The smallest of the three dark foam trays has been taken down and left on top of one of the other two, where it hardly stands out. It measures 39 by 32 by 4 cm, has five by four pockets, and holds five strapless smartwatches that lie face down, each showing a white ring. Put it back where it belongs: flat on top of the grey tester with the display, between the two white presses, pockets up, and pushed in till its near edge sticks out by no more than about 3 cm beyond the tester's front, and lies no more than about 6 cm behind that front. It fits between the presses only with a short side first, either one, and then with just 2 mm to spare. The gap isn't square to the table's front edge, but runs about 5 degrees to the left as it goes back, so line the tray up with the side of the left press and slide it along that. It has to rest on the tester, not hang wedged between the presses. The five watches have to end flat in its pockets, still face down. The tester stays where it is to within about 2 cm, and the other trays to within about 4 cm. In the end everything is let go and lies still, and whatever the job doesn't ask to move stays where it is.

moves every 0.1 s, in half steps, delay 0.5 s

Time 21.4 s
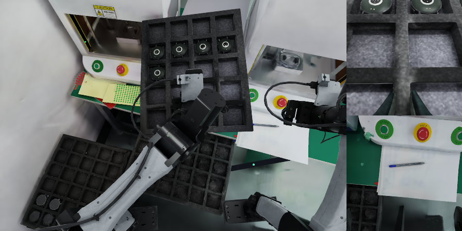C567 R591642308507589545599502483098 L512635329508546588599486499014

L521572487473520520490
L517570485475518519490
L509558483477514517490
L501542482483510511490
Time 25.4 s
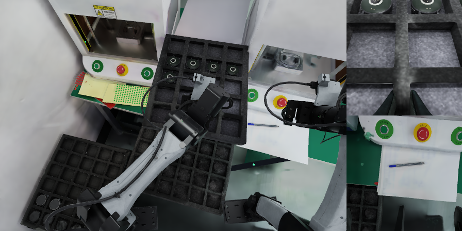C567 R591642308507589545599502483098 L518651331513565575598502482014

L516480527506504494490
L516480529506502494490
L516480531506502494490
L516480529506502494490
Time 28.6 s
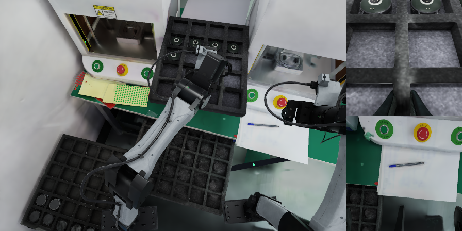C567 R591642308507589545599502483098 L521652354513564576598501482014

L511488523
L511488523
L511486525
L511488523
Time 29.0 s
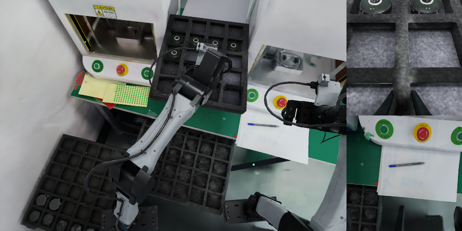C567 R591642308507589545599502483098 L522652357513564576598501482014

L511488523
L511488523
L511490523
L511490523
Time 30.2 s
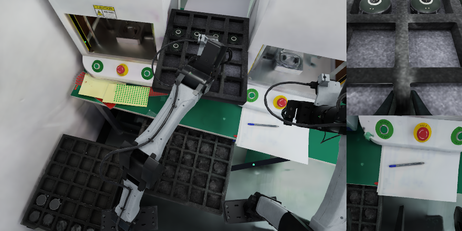C567 R591642308507589545599502483098 L523653366513564576598501482014

L509502519
L509504517
L509506519498504498490
L509508519
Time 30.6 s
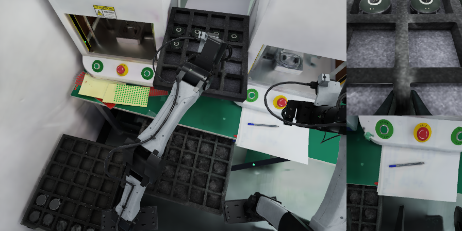C567 R591642308507589545599502483098 L524653369513563576599500483014

L507508512
L506508504
L506508500
L506508500
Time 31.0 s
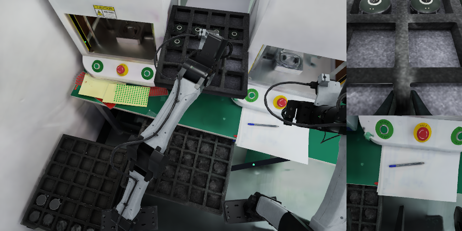C567 R591642308507589545599502483098 L525653372513563576599500483014

L506508500
L506508500
L506508500
L506508500
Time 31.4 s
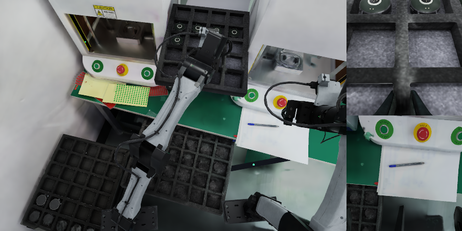C567 R591642308507589545599502483098 L525653373514563576598500483014

L506508500
L506506500
L506506500
L504506500
L504506500
L504506500
L504506500
L504506500
L502506500
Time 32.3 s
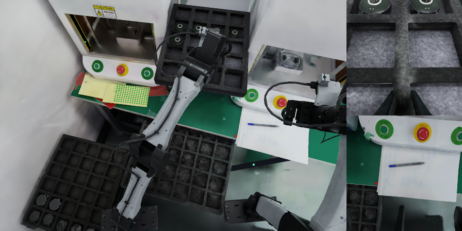C567 R591642308507589545599502483098 L525653373514563576598500482014

L502506500498500500530
L502506500498500500530
L500508498498500502524
L494522492492498506500
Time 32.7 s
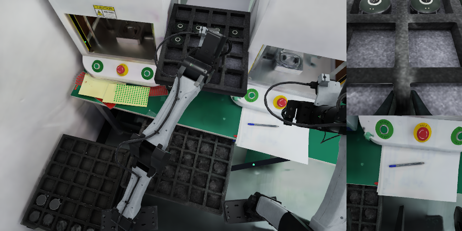C567 R591642308507589545599502483098 L525653373514563576598500482014

L495524490492498506500
L495524490492498506500
L493518490492498506500
L493482488502498502500
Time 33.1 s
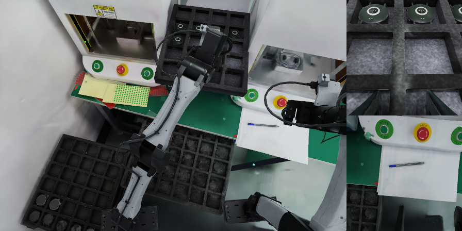C567 R591642308507589545599502483098 L526651374517560578598498481043

L495446490514498499500
L491410475530496494500
L488374463545494489500
L478370425555494485500
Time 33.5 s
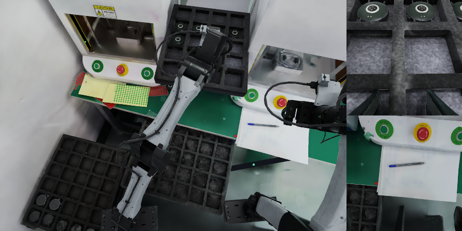C567 R591642308507589545599502483098 L526653374516562577598498481043

L478368401563494482500
L473390380565496482500
L475394378567496482500
L475398382567496480500
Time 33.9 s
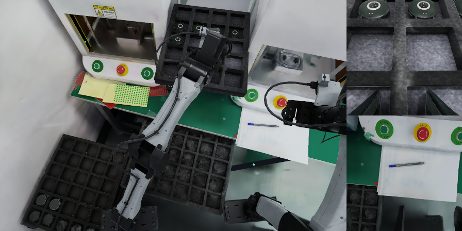C567 R591642308507589545599502483098 L525652372515559579598500482043

L475400384565496478500
L479432415559498477500
L484464439553498477500
L491500475539498484500
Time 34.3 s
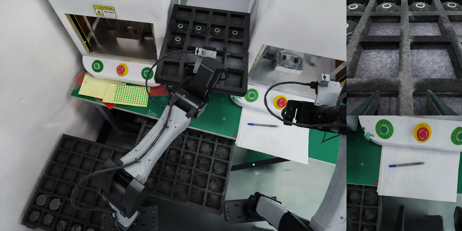C567 R591642308507589545599502483098 L520648351516544588598501482043

L498522494527500492500
L502512508516500493500
L503512516510500497500
L501500512508500498500
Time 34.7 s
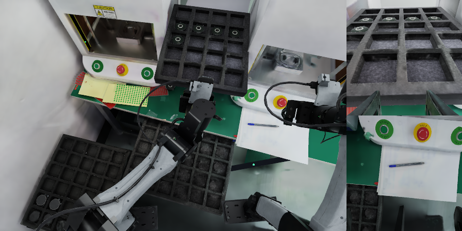C567 R591642308507589545599502483098 L518646335519523595598500480043

L500488506508500496500
L496482502508500496500
L496480502508500496500
L496482502506500496500
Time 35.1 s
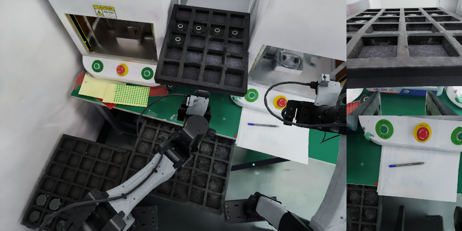C567 R591642308507589545599502483098 L518655334519518596598501480043

L496484502506500496500
L496486500
L496488500
L498490498
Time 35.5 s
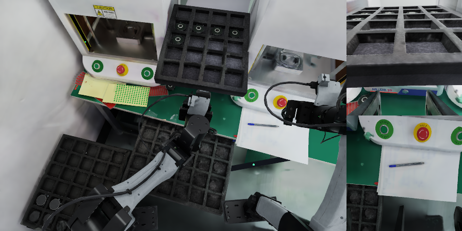C567 R591642308507589545599502483098 L518656335519518597598501480043

L498490500
L498492498
L498494498
L498494498
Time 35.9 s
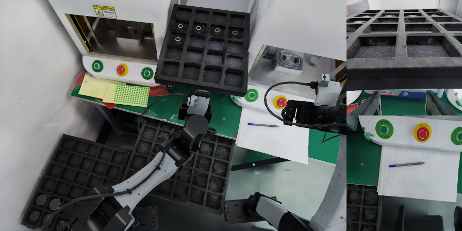C567 R591642308507589545599502483098 L518655335519516597598501480043

L498494498
L498496498
hold
hold
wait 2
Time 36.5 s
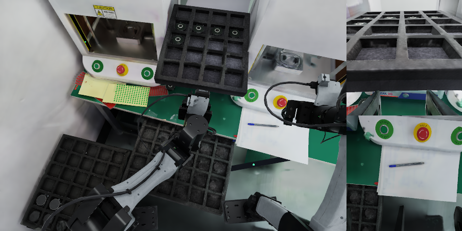C567 R591642308507589545599502483098 L518654335519515597598500481043

L504502508
L505504514500502500500
L508504527
L514504535
L521504545500504502500
L525498552
L527494558502506500500
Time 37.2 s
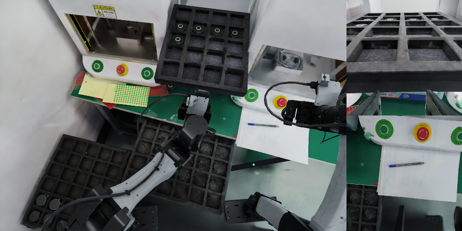C567 R591642308507589545599502483098 L517654335519514597598500481043

L526494562
L528496570
L528498572
L526500574
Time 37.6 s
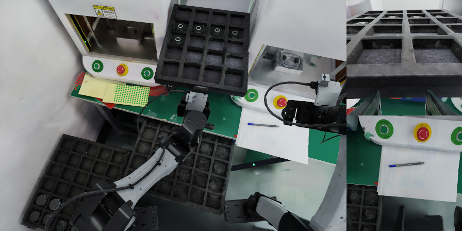C567 R591642308507589545599502483098 L517655340519516597598501481043

L528504576498504500500
L526510576
L526512576496504502500
L524518574496504504500
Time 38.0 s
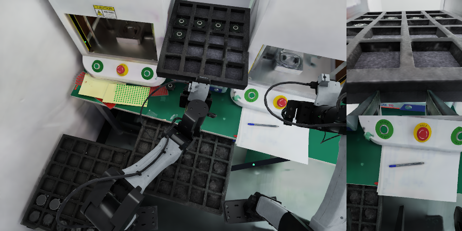C567 R591642308507589545599502483098 L519655349519515597598501481043

L524520574496504504500
L522524571494504504500
L522526567494504504500
L520526563494504504500
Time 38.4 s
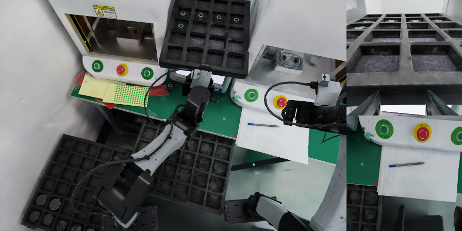C567 R591642308507589545599502483098 L522654360518514597598500481043

L519526559494504504500
L517526553494504504500
L515526549494502504500
L512522537496502502500
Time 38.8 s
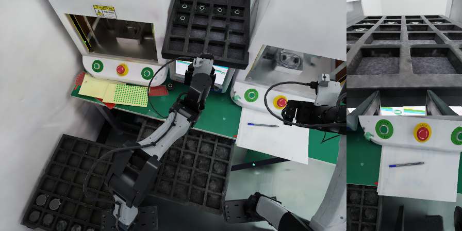C567 R591642308507589545599502483098 L524653370518513597598500481043

L510520529
L506520508498502502500
L500518494
L494516466
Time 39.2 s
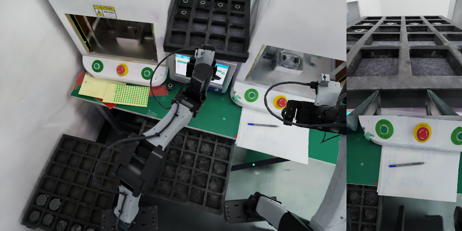C567 R591642308507589545599502483098 L525653378518513597598500481043

L488512437496500502500
L491488443
L495450444506500496500
L503442446506500496500
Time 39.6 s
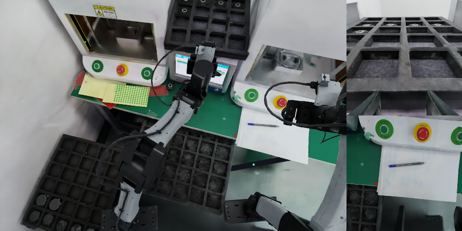C567 R591642308507589545599502483098 L526653379518513597598500481043

L501460442500500500500
L504476460
L506464468500500500500
L506450472500500498500
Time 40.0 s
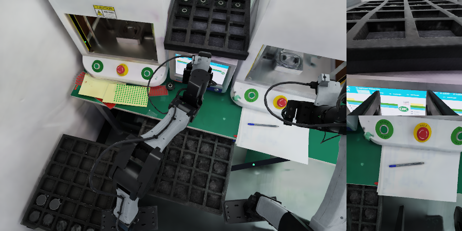C567 R591642308507589545599502483098 L522658372518518597598502482043

L507460476
L507468480
L509482490
L508492494
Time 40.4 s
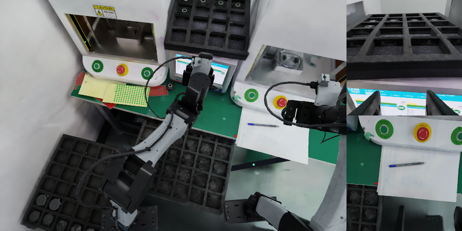C567 R591642308507589545599502483098 L521650365519515597598501481043

L510492495
L510492495
L510488497
L506486498
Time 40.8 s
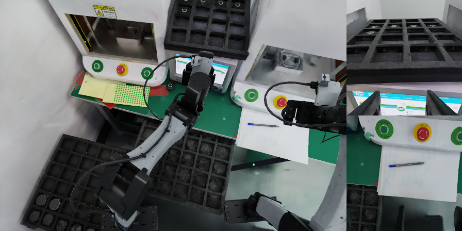C567 R591642308507589545599502483098 L521646363519514597598501481043

L502490500
L500496500
hold
hold
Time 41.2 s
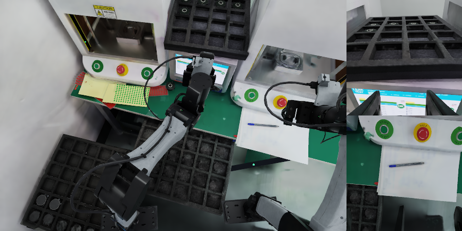C567 R591642308507589545599502483098 L522646362519516597598501481043

hold
hold
hold
hold
